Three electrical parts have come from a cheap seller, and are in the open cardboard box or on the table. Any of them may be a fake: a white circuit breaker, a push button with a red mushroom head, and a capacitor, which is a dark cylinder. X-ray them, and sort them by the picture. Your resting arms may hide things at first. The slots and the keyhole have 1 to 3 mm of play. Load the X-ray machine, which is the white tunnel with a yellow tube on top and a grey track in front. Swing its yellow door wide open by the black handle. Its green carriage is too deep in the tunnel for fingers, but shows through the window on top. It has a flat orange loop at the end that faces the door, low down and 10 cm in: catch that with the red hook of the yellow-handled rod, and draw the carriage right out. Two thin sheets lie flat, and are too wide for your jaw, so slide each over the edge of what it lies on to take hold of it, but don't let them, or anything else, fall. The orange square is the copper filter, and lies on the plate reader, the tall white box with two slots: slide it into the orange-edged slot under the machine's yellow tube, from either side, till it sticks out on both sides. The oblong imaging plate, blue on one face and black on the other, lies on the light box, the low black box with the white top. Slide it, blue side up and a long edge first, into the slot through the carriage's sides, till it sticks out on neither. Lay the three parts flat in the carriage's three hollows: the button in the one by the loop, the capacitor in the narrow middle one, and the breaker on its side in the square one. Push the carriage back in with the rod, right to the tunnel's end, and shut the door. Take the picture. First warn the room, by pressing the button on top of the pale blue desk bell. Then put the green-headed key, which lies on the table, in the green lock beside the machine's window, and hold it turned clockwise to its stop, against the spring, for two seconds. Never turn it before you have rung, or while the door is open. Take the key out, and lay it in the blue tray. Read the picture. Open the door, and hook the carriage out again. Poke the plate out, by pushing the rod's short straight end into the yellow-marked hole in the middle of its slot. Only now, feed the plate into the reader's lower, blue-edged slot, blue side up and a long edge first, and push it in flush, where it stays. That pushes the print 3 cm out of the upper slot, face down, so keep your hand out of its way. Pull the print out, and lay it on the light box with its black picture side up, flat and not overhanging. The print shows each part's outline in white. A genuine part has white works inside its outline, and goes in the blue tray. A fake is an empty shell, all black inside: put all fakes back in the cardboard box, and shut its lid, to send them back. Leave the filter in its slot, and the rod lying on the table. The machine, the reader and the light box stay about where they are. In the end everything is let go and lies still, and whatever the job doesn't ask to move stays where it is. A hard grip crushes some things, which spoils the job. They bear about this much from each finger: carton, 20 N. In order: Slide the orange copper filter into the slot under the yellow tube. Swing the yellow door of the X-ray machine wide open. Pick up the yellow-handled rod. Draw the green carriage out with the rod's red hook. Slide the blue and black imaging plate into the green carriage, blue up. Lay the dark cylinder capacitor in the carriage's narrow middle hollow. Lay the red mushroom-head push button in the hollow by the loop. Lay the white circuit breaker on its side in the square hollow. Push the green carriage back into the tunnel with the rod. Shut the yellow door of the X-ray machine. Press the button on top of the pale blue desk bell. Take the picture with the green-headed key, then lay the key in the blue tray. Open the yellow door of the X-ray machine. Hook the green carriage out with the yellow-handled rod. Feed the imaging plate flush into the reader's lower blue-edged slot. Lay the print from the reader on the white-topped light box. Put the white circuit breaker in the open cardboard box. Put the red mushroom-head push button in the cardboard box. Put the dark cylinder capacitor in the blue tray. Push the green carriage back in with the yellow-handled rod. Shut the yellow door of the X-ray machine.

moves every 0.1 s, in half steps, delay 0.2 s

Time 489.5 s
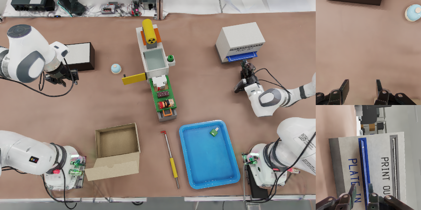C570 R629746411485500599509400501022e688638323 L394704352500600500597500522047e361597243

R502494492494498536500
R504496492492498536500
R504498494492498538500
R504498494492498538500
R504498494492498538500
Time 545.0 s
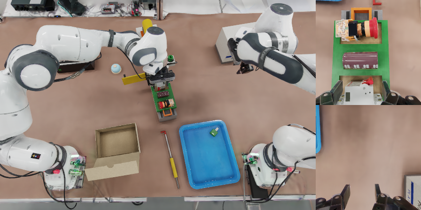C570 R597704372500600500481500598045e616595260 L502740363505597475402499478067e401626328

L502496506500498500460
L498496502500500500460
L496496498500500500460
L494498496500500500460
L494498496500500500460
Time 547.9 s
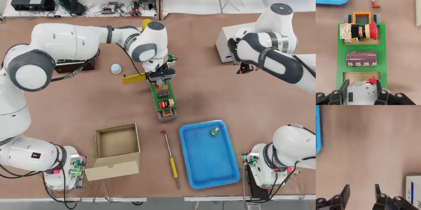C570 R597704372500600500481500598045e616595260 L500728363503597475402498481045e399620324

L413386375496554504490
L389426349496554504490
L373454337498552504490e445386324
L365478339502546504490e473392266
L367492349506542502490
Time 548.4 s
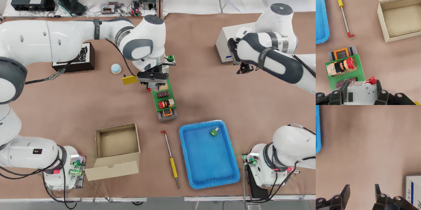C570 R597704372500600500481500598045e616595260 L487709340492595471401496512045e393606306

L371516365512538500490
L377532379518538498490e532484162
L391558389524540494490e504504220
L413570393524540488490
L447598406516540482490
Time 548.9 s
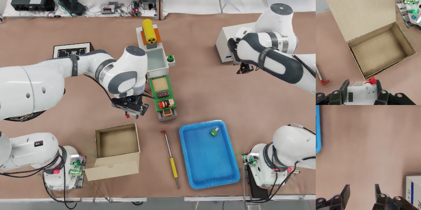C570 R597704371500600500481500598045e616595260 L461716309481593468406493534045e391595269

L464628418508538480490e466494502
L486638440500534480490e491484594
L504642446492530480490
L526620454486526482490
L544602458482520484490
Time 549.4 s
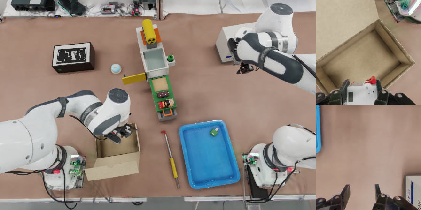C570 R597704371500600500481500598045e616595260 L445741297480597485414490550045e389595252

L560572464482512486490
L500500500500500500490
L500500500500500500490
L508498498
L516486498
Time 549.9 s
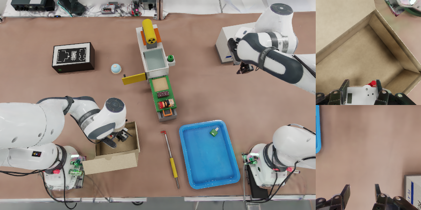C570 R597704371500600500481500598045e616595260 L439750296479597485415489552046e391594265

L522484498
L526482498
L528482498
L528482498500504496490
L530482498500504496490
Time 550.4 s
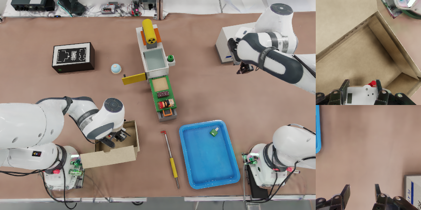C570 R597704371500600500481500598045e616595260 L438750296478596485415489551046e391594264

L530482498500504496490
L530482498500504496490
L528482498500506496490
L524486498500506496490
L514492500
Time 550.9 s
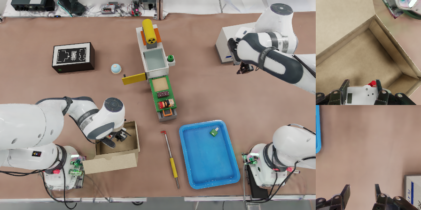C570 R597704371500600500481500598045e616595260 L440749296479596484415489551046e390594264

L504496500
hold
L496502500
L496502502
L498502502
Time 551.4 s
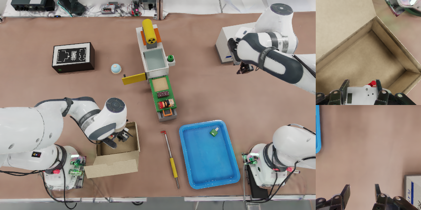C570 R597704371500600500481500598045e616595260 L442748296480597485416490553046e390594262

hold
hold
L498504498
L498504498
L498504498
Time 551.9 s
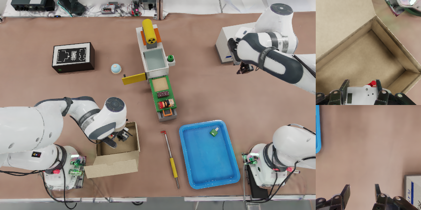C570 R597704371500600500481500598045e616595260 L441748296480597485415490553046e390594262

L498502498
L498498498
L500492498
L502488496e488498498
L508482492494502502490e490498510
L514480488488502502490
L524482482480506504490
L534486478474506506490
L540492472470506506490
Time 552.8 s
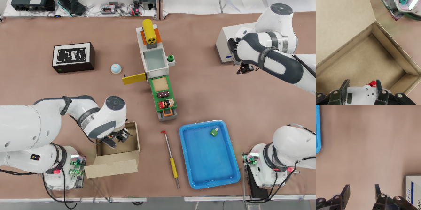C570 R597704371500600500481500598045e616595260 L441746294479596481416492554046e389594264

L542500468466506506490
L538506474468506504490
L532508482472504504490
L524508492480502502490
L516508500488502502490
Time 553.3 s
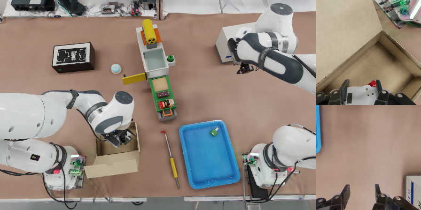C570 R597704371500600500481500598045e616595260 L446743289475591468418497558046e390594271

L512510504492500502490
L508512506
L508520506
L508530506
L510542506
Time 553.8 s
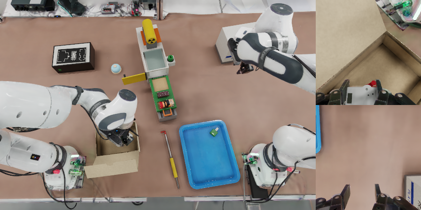C570 R597704371500600500481500598045e616595260 L447744288474590465419499559046e392595278

L514552506
L518558502
L518560498496496498490
L520558496496496498490
L520554494e515538604
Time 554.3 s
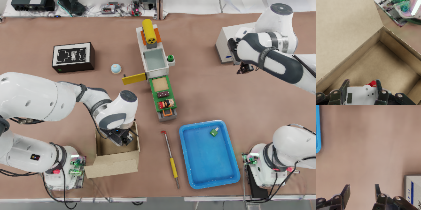C570 R597704371500600500481500598045e616595260 L446750290473590465420499560046e394597286

L520546494e511536592
L524538494
L526530494498494496490
L526526496498494496490
L524524498500494498490e500526560
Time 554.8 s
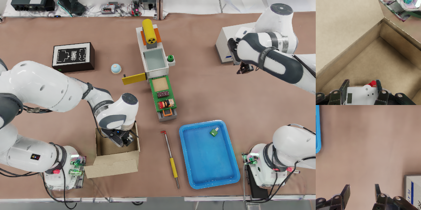C570 R597704371500600500481500598045e616595260 L445757289472589464420499560046e396600297

L522522500e500526558
L522520498498494496490
L524518494498494494490
L524514494498494494490
L524512494498496496490
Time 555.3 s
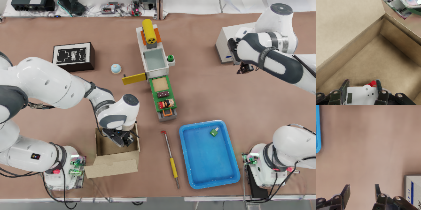C570 R597704371500600500481500598045e616595260 L445759290471589464420498560046e396602301

L524510494
L524508494500496496490
L524508494500494496490
L522508492498494496490
L514506494498496498514
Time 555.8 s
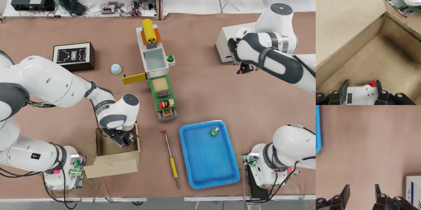C570 R597704371500600500481500598045e616595260 L446760290472589465419498559046e396603303

L508504496498498498514
L502502498498500500514
L500500500500500500509
hold
L496498500
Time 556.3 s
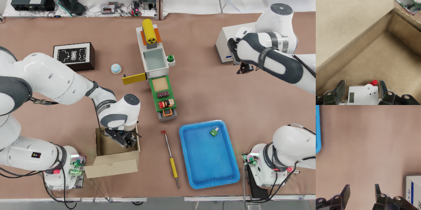C570 R597704371500600500481500598045e616595260 L449761289474589462418501558060e396605306

L496498502
L496498502
L496498502
L496498502
L496498502
L496498502
L496498502
L496498502
L496498502
L496498502
L496498502
L496498502
L496498502
L496498502
L496498502
L496498502
L496500500
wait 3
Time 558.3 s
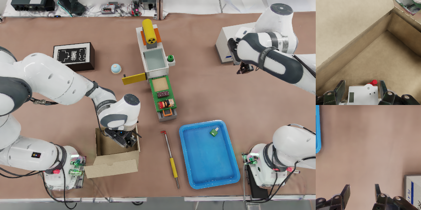C570 R597704371500600500481500598045e616595260 L448761289474589463419500558060e396605306

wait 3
L500494502
L502488504
L506472508
L510458512
L518434516e468470458
L522416522e462464442
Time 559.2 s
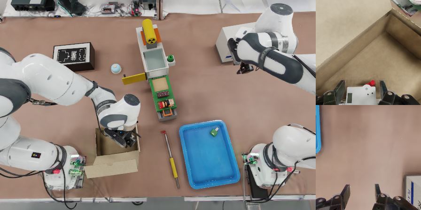C570 R597704371500600500481500598045e616595260 L448759290473589464418498558060e395603303

L532398534502490500505
L540390544504480502505
L558392556514460510505
L570396564520446516500
L584412566526432520500
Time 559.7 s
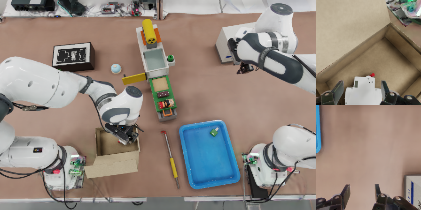C570 R597704371500600500481500598045e616595260 L452744295472589464413493550065e392598293

L594426561524424520500
L598442559524420520500
L598454563524420522500
L602466561522418520500
L606474561520416520500
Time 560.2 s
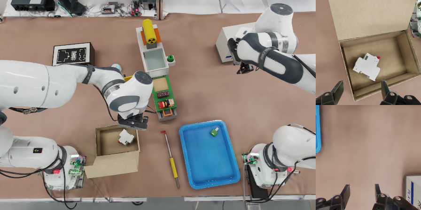C570 R597704371500600500481500598045e616595260 L465729307473593474404473501065e393597288

L608482563520414520500
L608488565520412520500
L610492569522410520500
L610494571524408520500
L608498573526406520500
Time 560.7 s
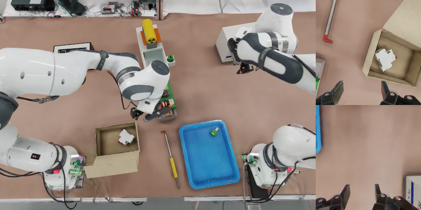C570 R597704371500600500481500598045e616595260 L481721317474595481423468444065e398601296

L608500575530404520500
L606506577532402520500
L604510579532402520500e594592567
L598522579530408518500
L592532579528414516500
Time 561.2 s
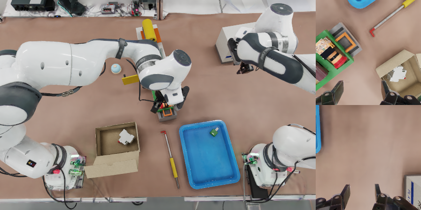C570 R597704371500600500481500598045e616595260 L498714328473596490474483405065e409609303

L574552570522430512500
L556568560516446510500
L534574544506466508500
L516574534500480506500
L506562528496490504500
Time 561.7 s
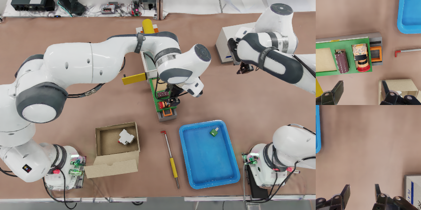C570 R597704371500600500481500598045e616595260 L511715336471596496517501401065e419618306

L502552524496494504500
L502544524496496504500
L504542522
L504542520
L502544520496498504500
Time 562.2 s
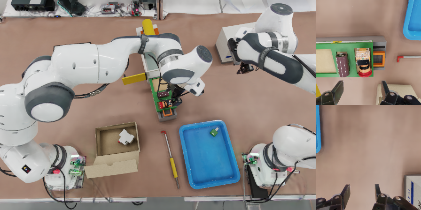C570 R597704371500600500481500598045e616595260 L511717337471595495520501402065e422621308

L502544516494498502500
L502540510494498502500
L500530504
L500516500
hold
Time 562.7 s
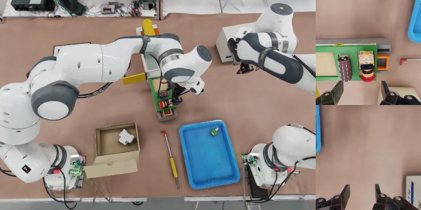C570 R597704371500600500481500598045e616595260 L512722340469595493521500402065e423623309

L498492498
L496488498
L494490496
L494492496
L492494498
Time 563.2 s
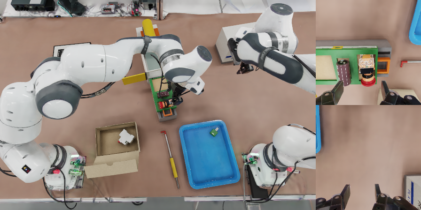C570 R597704371500600500481500598045e616595260 L512723340470595492522499402065e424625310

L492494500
L492496500
L492498500
L492500498
L494502498
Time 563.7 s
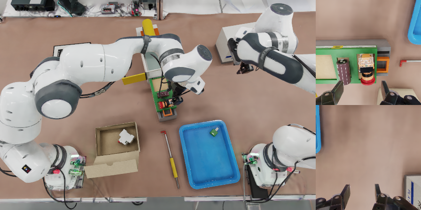C570 R597704371500600500481500598045e616595260 L512722340470595492522499402065e424625310

L496502498
hold
hold
L504502502
L506502502
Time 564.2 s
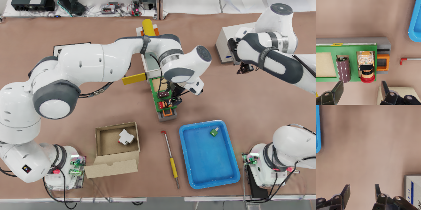C570 R597704371500600500481500598045e616595260 L511722340469595493521499402065e423624310

L506502502
L506502500
L506502500
hold
hold
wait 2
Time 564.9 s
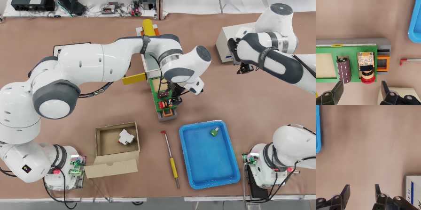C570 R597704371500600500481500598045e616595260 L511722340470595493521499402065e423624310

L498510498500498500486
L498518494500496500486
L494526492500492500486
L492530492502490500500
L494522494502490502500
L496514496502490502500
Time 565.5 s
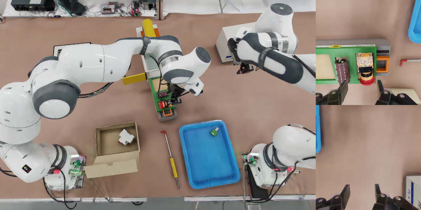C570 R597704371500600500481500598045e616595260 L511725339470595493521499402050e423624310

L498506498502492502500
L500504500502492500500
L500508500502494500500
L498512500502494500500
L494522498
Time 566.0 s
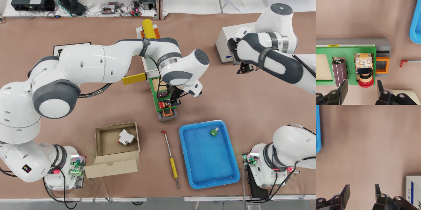C570 R597704371500600500481500598045e616595260 L510726339470595492523499403050e423624311

L490530498
L488536498
L486538500
L488538500
L488536502
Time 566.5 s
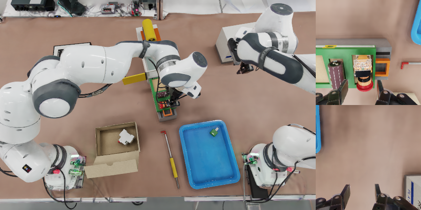C570 R597704371500600500481500598045e616595260 L509731338470595492523499403050e423624311

L490534502
L490534502
L492532502
L494530502
L496526504
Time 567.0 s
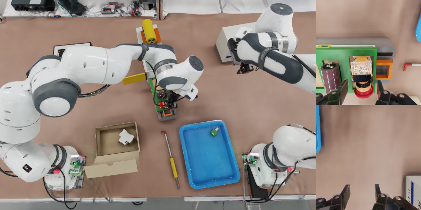C570 R597704371500600500481500598045e616595260 L507736337470595492523499403050e422624312

L498522504
L500516506
L502514506
L502512506
L504510506
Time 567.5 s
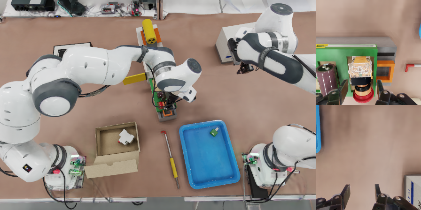C570 R597704371500600500481500598045e616595260 L506739337470595492523499403050e422624312

L504510504
L504510504
L504510504
L504508502
L504506502500498500460
L504502502500498500460
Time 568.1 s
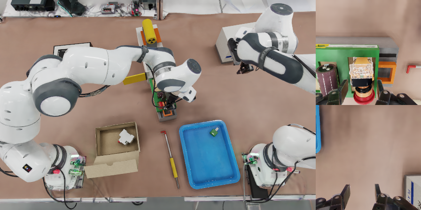C570 R597704371500600500481500598045e616595260 L506740337470595493524500403050e422625312

L504498502500500500460
L502500502500500500466
L502500500498500500466
L502500500498500500466
hold
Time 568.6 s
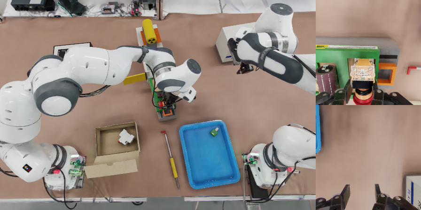C570 R597704371500600500481500598045e616595260 L506740338470595492525500403034e422625312

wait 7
L502492498
L502484498
L504460498
L504438496
L482420480496498498490
